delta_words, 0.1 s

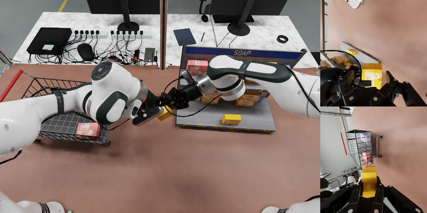R 26 702 447, -83 51 -23, 54 84 -8, 34. L 10 672 402, 48 87 14, -84 50 -22, 89. Camera 1011, 0 84 54, 100 0 0

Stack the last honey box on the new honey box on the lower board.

R right 29 down 17 away 7 tipaway 6 ccw 3 tipright 2 close 34 L left 26 up 23 near 5 tipaway 0
